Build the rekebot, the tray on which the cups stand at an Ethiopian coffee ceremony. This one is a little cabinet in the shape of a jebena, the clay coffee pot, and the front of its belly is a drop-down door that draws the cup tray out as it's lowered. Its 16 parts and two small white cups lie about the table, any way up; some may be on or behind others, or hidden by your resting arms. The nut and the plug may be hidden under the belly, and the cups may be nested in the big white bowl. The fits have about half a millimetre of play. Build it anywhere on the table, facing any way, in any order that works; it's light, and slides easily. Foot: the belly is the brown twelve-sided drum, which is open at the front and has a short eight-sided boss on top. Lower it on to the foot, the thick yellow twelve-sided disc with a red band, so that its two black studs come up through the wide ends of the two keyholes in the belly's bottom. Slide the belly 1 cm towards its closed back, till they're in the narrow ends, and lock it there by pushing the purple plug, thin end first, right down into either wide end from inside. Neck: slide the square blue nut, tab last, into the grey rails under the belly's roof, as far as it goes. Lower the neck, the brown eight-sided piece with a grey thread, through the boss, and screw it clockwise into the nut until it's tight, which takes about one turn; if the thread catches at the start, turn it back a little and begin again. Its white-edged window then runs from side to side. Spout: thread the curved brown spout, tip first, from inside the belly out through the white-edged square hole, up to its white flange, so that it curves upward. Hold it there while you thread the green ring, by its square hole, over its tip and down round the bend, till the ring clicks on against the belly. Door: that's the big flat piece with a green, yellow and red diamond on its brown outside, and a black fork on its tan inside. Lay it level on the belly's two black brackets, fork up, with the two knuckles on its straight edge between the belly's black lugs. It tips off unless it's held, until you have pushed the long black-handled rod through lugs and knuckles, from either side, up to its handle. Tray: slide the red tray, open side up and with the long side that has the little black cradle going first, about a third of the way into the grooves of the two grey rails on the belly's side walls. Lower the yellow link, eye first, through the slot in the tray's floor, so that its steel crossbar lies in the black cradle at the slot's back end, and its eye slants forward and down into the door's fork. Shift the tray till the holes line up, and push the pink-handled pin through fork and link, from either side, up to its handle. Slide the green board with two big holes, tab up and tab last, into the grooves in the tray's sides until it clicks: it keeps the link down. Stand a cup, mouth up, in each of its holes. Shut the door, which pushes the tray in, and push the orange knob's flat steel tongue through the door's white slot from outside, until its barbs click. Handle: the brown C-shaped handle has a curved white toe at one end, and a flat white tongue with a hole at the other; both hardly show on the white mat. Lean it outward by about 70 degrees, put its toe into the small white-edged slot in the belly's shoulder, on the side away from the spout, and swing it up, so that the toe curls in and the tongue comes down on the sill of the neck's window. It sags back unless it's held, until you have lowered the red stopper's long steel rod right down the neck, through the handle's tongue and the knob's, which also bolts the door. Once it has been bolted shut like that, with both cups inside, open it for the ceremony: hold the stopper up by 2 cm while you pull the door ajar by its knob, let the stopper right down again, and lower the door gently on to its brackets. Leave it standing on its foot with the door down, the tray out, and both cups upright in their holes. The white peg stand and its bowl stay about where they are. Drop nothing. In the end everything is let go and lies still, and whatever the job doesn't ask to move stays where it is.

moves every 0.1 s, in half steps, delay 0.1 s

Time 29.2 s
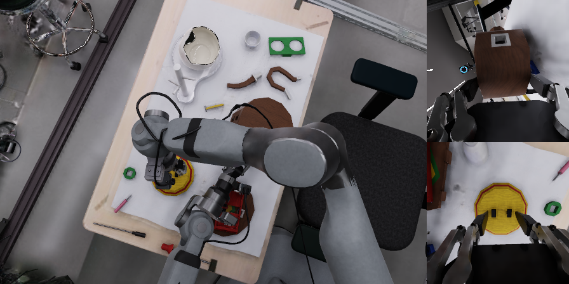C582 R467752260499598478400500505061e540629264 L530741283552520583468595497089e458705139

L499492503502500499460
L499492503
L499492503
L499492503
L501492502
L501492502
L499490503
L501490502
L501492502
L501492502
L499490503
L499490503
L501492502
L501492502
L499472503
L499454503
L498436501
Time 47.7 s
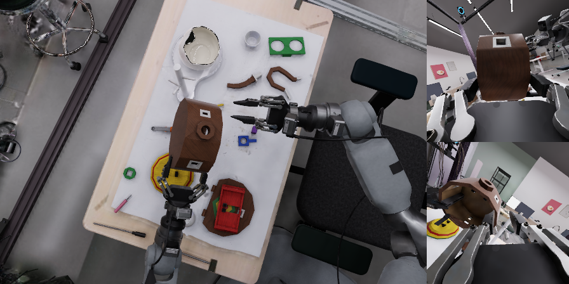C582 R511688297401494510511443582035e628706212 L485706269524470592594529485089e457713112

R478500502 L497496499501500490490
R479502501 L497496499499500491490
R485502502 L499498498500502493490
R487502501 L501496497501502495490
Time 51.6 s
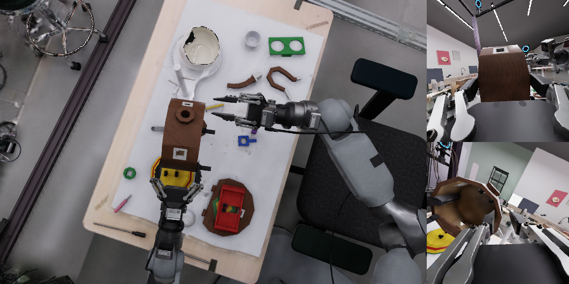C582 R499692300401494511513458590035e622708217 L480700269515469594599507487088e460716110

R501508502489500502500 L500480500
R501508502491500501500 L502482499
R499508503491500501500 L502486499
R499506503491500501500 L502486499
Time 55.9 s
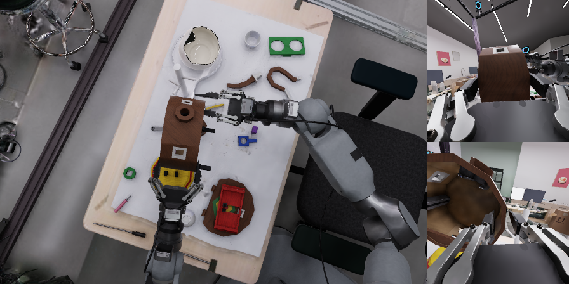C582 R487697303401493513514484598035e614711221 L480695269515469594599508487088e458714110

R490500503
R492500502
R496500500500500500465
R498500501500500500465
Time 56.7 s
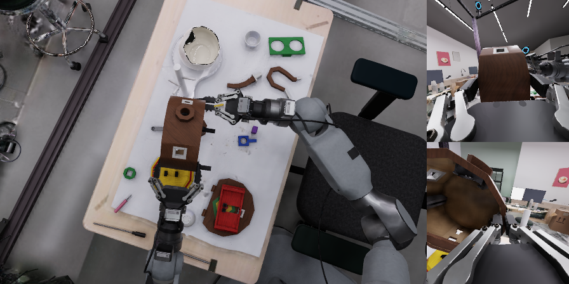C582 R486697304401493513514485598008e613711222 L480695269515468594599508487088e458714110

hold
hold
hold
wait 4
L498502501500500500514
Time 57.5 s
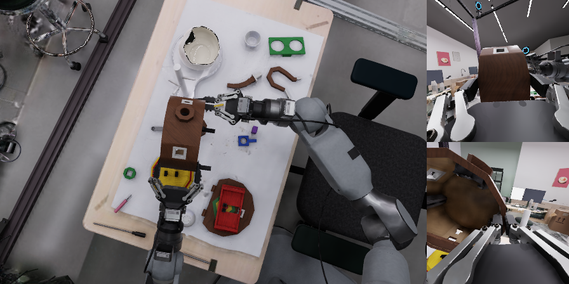C582 R486697304401494513514484598008e613711222 L480695269515468594599508487088e458714110

L498502501500500500513
L498502501500500500511
R502494503 L497506499
R502494503 L497506499
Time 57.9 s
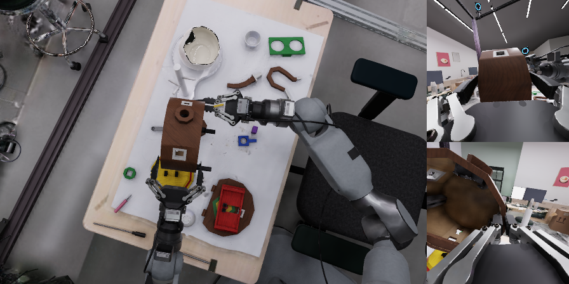C582 R485698303401495512513484598008e613711222 L480694269516468593599508486100e458714110

R499496503 L497504499
R499496503 L498506501
R502496503 L498506501
R502496503 L497504499
R502496503 L500504500
R502496503 L500504500
R502496503 L498504501
L498504501
L500504500
L500504500
L498504501
L498504501
L497504499
L500504500
L500504500
L497508488
L495512477
L494516471
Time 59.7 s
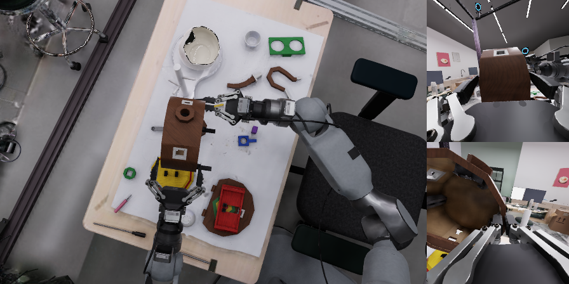C582 R486697304401494513513484598008e613711222 L480694268516468593599508486100e458714109

L495514473
L497514476
L495516477497502499500
L493520476
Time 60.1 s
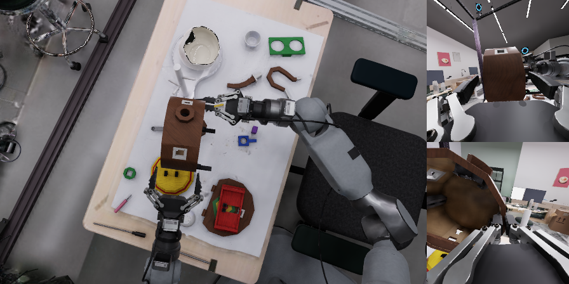C582 R486697304401494513513484598008e613711223 L479697263516468593599508486100e457714103

L488522477496500500500
L491524477494500501500
L494518483e507504477
L493522492491502501460e504502484
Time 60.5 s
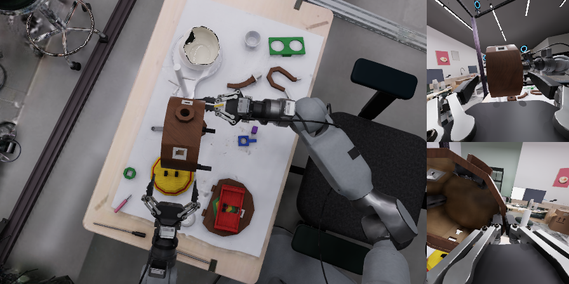C582 R486697304401494513513484598008e613711223 L477700259517470594598509485100e456713099

L487530498487502501460
L481528500486502504460
L482526501486504504460
L487522501489502502460
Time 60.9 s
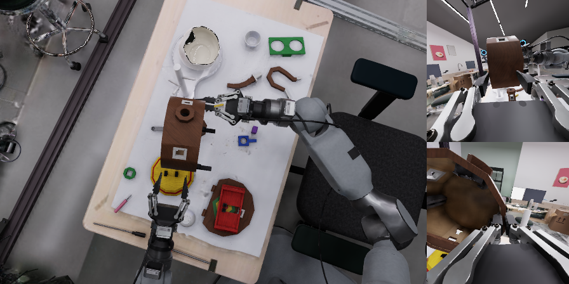C582 R486697304401494513513484598008e613711223 L475705258519479596598509482052e455712097

L487524501489502502460
L487530501488504503470
L484532500486502504484
L484534500485502502500
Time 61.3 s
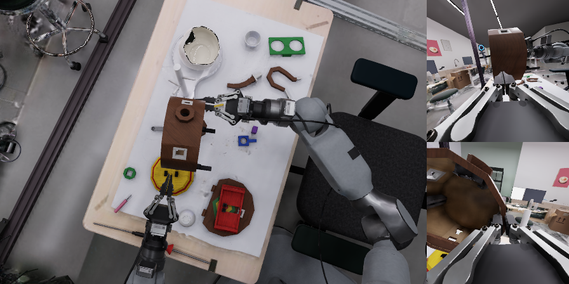C582 R486697304401494513513484598008e613711223 L472709258522486597597509479001e452710096

L490530499488504503500
L487528501488504503500
L486534499486502504500
L484532500486502504500
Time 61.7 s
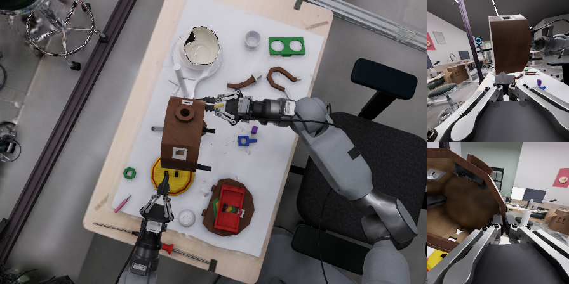C582 R486697304401494513513484598008e613711223 L469714259524495597597509476000e449707096

L486534499486504504500
L486530499488502503500
L486530499486502504500
L488532500485504502500
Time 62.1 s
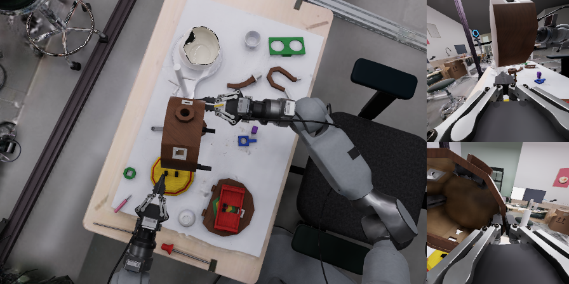C582 R486697304401494513513484598008e613711223 L467719259526505596596510473000e447705096

L482530501486504504500e494494506
L481534500486502504500
L482526501489500502500
R494506490503498501493 L486526499488502503500
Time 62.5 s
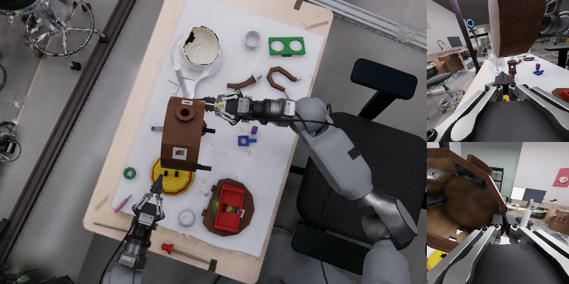C582 R486697304401494513513484598008e613711222 L464725259529514595595509470000e445703097

R489512481506498499493 L486530499486504504500
R485520476508498498493 L484530500488504503500
R484516474508498498493 L482532501485502502500
R485516476505498497493 L487530501487502501500
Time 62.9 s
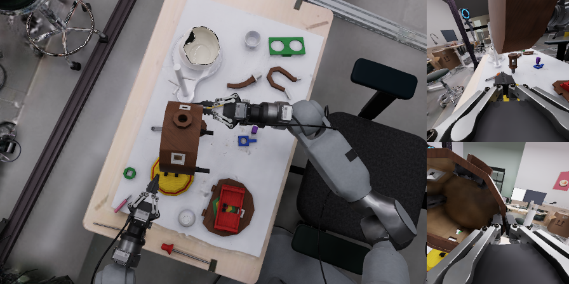C582 R484699301401494512513479597008e613712222 L461730259531523592594509467000e443701099

R486514473508498498493 L489526502488504503500
R486516473508498498493 L487534498486504504500
R485518472508498498493 L484532500486502504500
R486518473508498498493 L484534500486502504500
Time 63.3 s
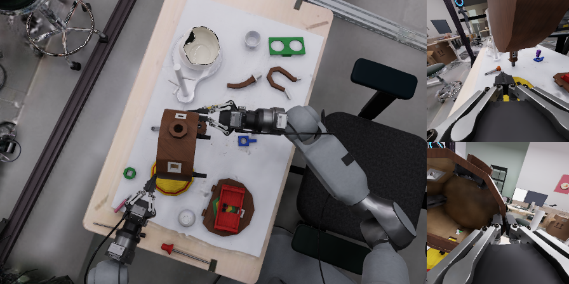C582 R481702297401495511512473595008e613713220 L458735259532533589593507464000e441698102

R487516475505498497493 L488528500488502503500
R485514476505498497493 L487530498488502503500
R484514474508498498493 L487532498488504503500
R485518472508496498493 L484534500486504504500
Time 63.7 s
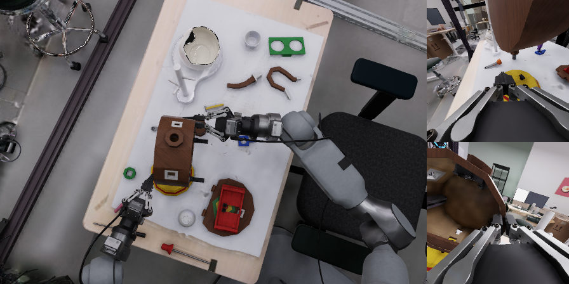C582 R479705293401496510511468594008e613713219 L456739259533540586592506461000e439697105

R485518472508496498493 L482532501486502504500
R487516475508498498493 L486528499488502503500
R488514477506498499493 L487530498488502503500
R488514477506498499493 L487530498486502504500
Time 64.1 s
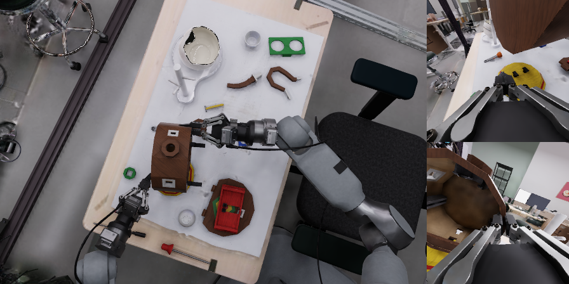C582 R476708289400497508509463592008e613714217 L453745259534548581591505459000e438694109

R486514478507498496493 L488528500488504503500
R488512477505498497493 L488524500489502502500
R490510480504498500493 L486526499489500502500
R491510482504500500493 L489524497490502503500
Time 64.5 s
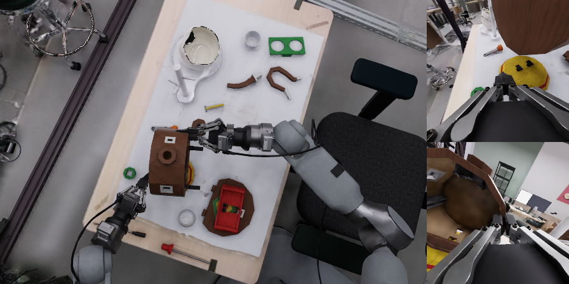C582 R474710285400498507507459591008e613715216 L451749260535554576590503457000e437692113

R492510486503500498493 L492518498492502502500
R492508484503498498493 L493516497494502501500
R493508485 L495516499494500501500
R493506485503498498493 L495518499494500501500
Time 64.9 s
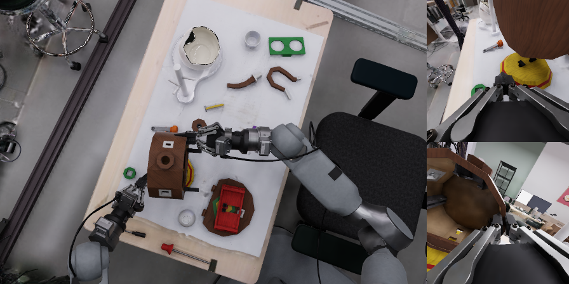C582 R473711283400499507507456590008e612715216 L449751260535558574589502455000e436691116

R493508485 L495516499494502501500
R493506488504500500493 L493514497494500501500
R494506490 L493514497
R494506487 L496514498496500500500
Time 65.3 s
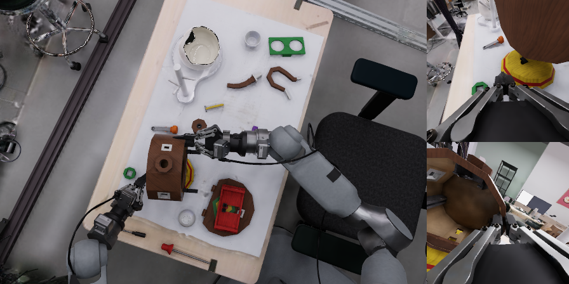C582 R472712282400500507506454588008e612715215 L448753260535560572589502455000e436690117

R494506487502498499493 L496514498494502501500
R494506487 L495512499494502501500
R494506487503498498493 L495514499
R493504488 L496516498494500501500
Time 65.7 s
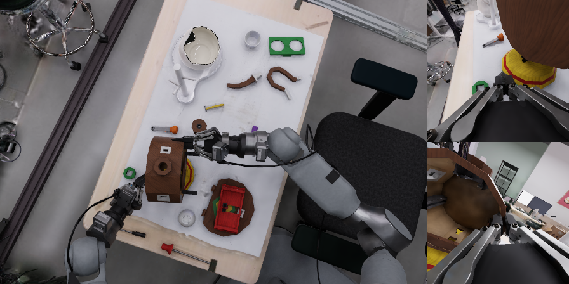C582 R471714280400500506505453588008e612716214 L447754260536562570589501454000e436689119

R493504488504498500493 L496516498494500501500
R495506489 L496512500
R495506491 L495512496496500500500
R496504493 L498510497
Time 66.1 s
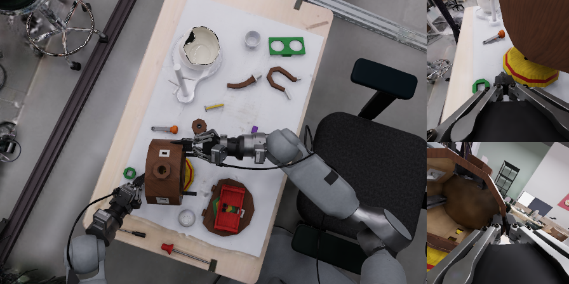C582 R470714279400500505505451587008e612716214 L447756260535564568589500454000e436689121

R497504495 L499506498
R498502497 L501506497
R500502496 L501506497
L501508497
L501508497
L501506497
L501506497
L501506497
L501506497
L501506497
L499506498
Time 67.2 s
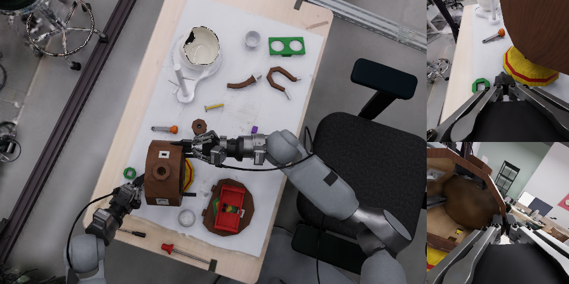C582 R470715278400500505504451587008e612716214 L447757260535565567588500453000e436689121

L499504498
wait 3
R500502500 L502504499
R500506500 L506506499500502500500
R501508502 L507508500
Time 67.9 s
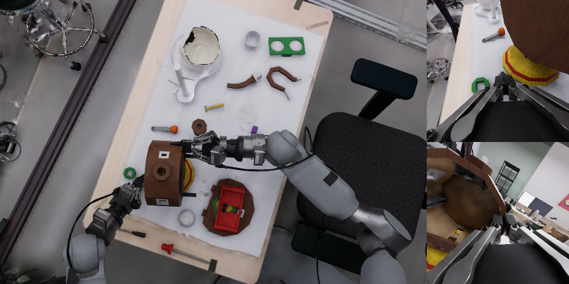C582 R470715278400500505504451587008e612716214 L447757260535565567588500453000e436689121

R502508503502502499493 L507508500
R502508503 L508508498502502499500
R501508502 L508508498
R501508502 L508510498
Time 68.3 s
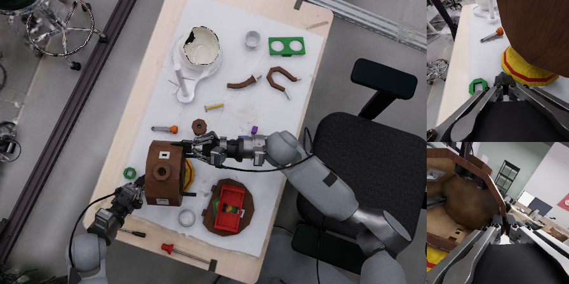C582 R470716278400501506505450586008e612716213 L448758260536565567588500452000e437689122

R501508502 L506508499
L504504500
hold
hold
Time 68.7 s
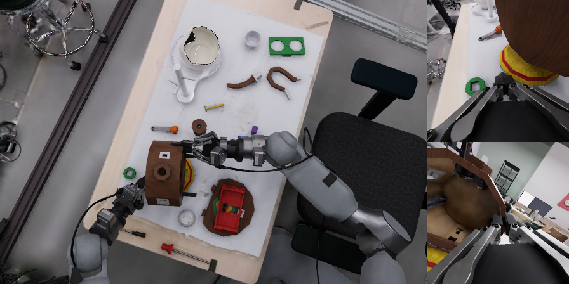C582 R470717278400501506505450586008e612716213 L449759259536565567588500452000e437690121

hold
hold
hold
hold
hold
R498498501
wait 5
R500502500
hold
hold
hold
hold
R500502500
R500506500
R500510500
R500510500
R500508500
R500508500
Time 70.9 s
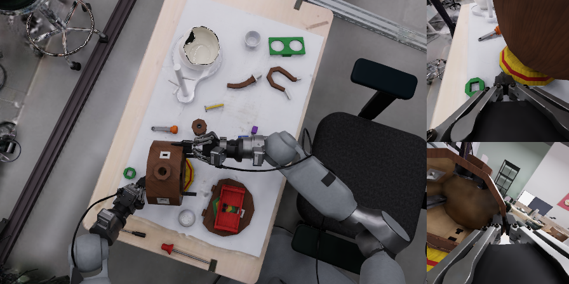C582 R470719278400501506505450586008e611717213 L449759259537565567588500452000e437690121

R500510500
R500510500
R500504500
hold
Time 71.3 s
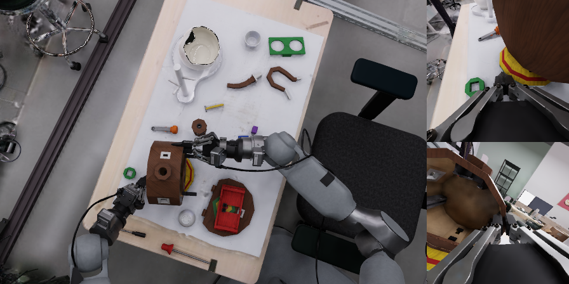C582 R470721278400501506505450586008e611717213 L449759259537565567588500452000e437690121

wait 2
R496500500
R491500501
R489500502
R494500501
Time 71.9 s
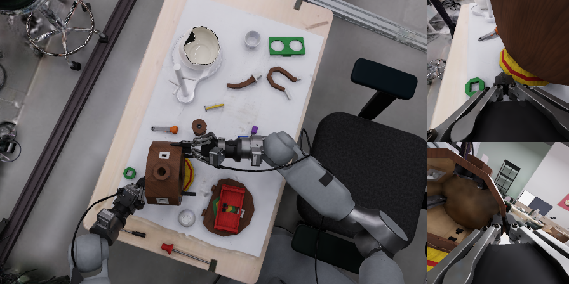C582 R469721278400501506505450586008e610717213 L449759259537565567588500452000e437690121

R494500501
R491502501
R489500502
R491500501
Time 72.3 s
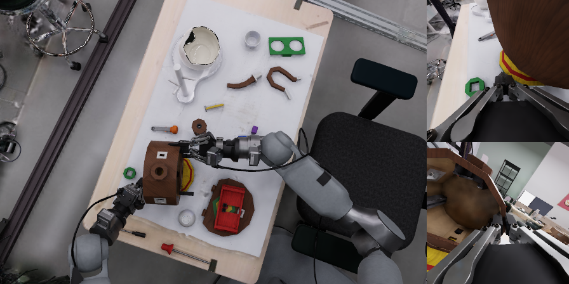C582 R468721278400501506505450586008e609718213 L449759259537565567588500452000e437690121

R496500500
hold
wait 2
R500502500500500500523
R500502500500500500523
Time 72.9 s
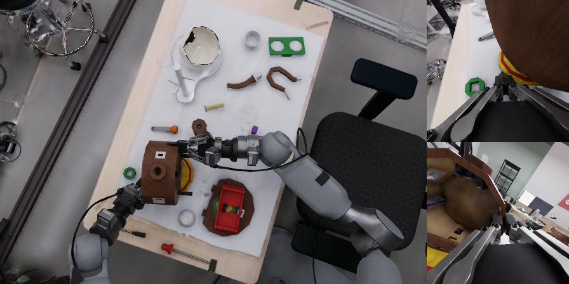C582 R467720278400500506505450586011e608718214 L449759259537565567588500452000e437690121

R502502499500500500518
R502506499501500497505
R502506499
R502508499
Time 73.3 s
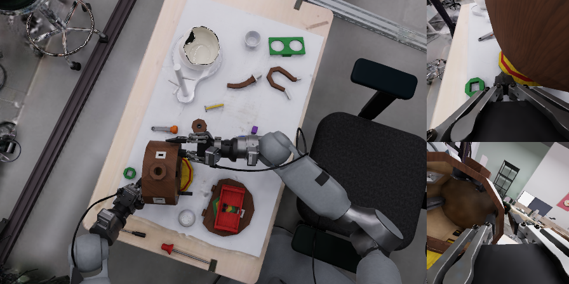C582 R466720278400500506506450586029e608718214 L449759259537565567588500452000e437690121

R503508501
R504510500
R504508500
R502506499
R502506499
R502506499
R502506499
R502506499
R502506499
R502504499
hold
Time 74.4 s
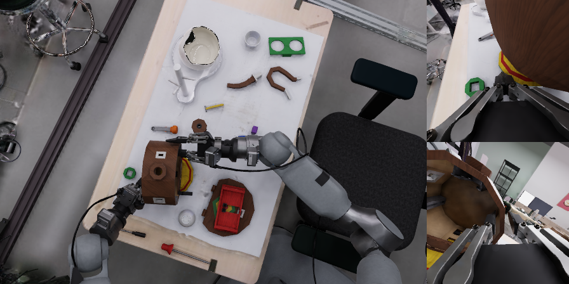C582 R467720278400500506505449586029e609718213 L449759259537565567588500452000e437690121

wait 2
R513502499
R523502500
R526500501
R522498498
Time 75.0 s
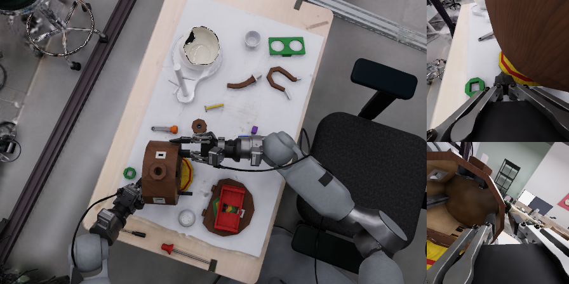C582 R470721278400501506505449586029e611717213 L449759259537565567588500452000e437690121

R520498497
R520498497
R518498499
R515498498
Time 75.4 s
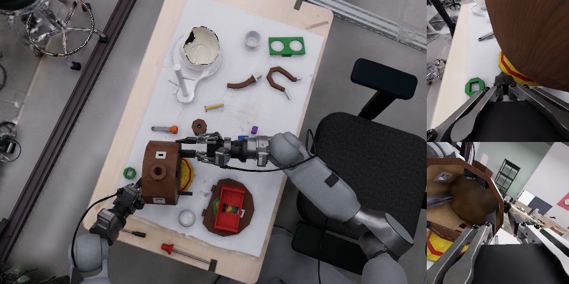C582 R474721278400501506505449586029e614716211 L449759259537565567588500452000e437690121

R513498499
R513498499
R511498498
R508498498501500502510
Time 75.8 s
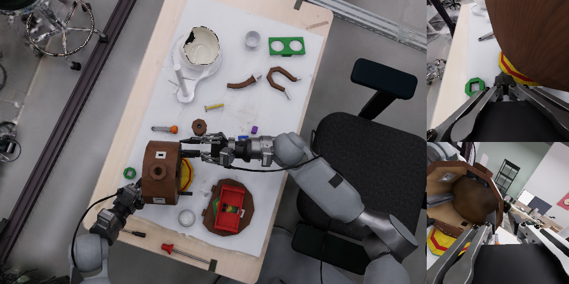C582 R476721278400501506505449586029e616715211 L449759259537565567588500452000e437690121

R509498499499500503510
R509500499498500501507
R511502498
R511500498
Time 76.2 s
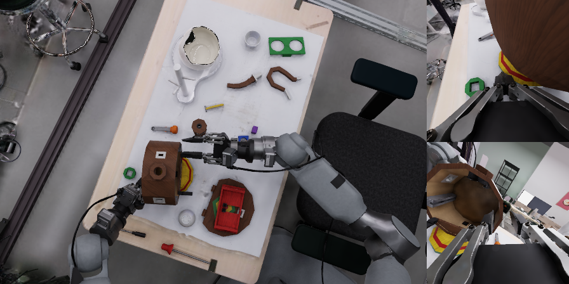C582 R478721278400501506505450586038e617715210 L449759259537565567588500452000e437690121

R509498499
R509498499
R509498499
R509498499
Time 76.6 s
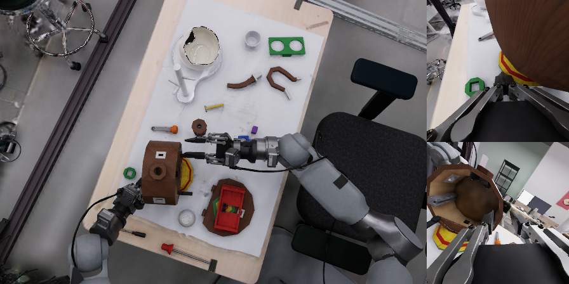C582 R480721278400501506505450586038e618714209 L449759259537565567588500452000e437690121

R511498498
R509498499
R504498500
hold
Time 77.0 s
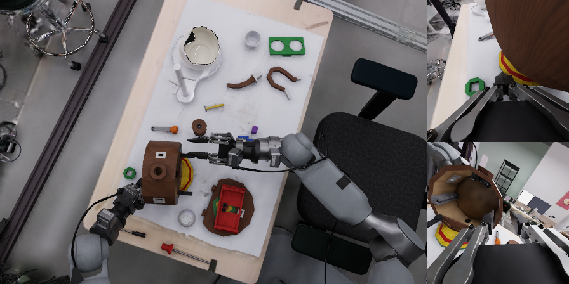C582 R482721278400501506505450586038e619714209 L449759259537565567588500452000e437690121

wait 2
R511504507497502499500e507496500
R539522525488510491500e530482496
R577544549477518481500e556462492
R612560561470526474500e577442488
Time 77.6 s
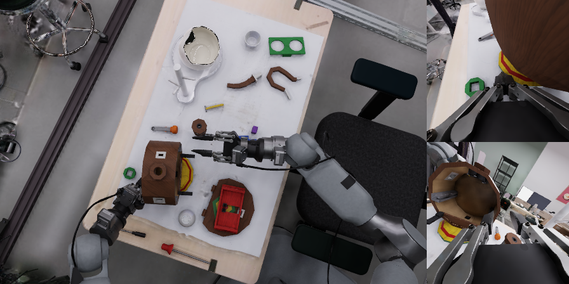C582 R487724281401505511507456589038e624710208 L449759259537565567588500452000e437690121

R635568563464530468500e589422488
R643570551459530464500e589408493
R643566539458528462500e582398499
R632560520461524463500e569396505
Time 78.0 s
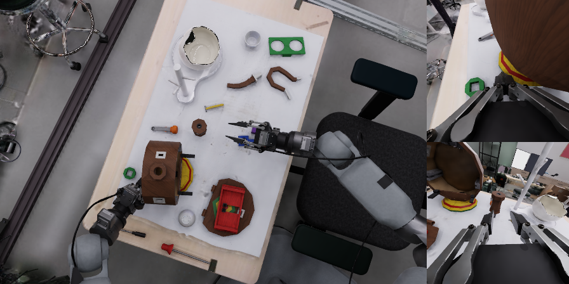C582 R514737293409533526520479596038e640695207 L449759259537565567588500452000e437690121

R614552506465520465500e554400512
R591542492470516469500e541412513
R565530488477510474500e526434512
R538518489486504485500e512460509
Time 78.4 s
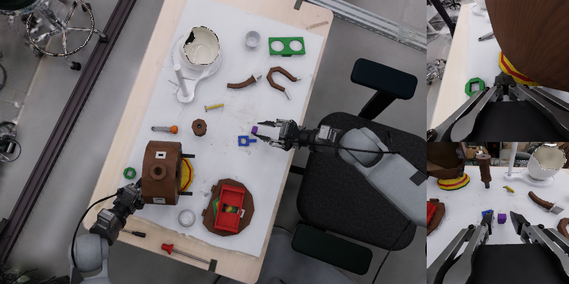C582 R536747294423559526531498595038e650677209 L449759259537565567588500452000e437690121

R514506496497502495500e505484504
R506504499
hold
hold
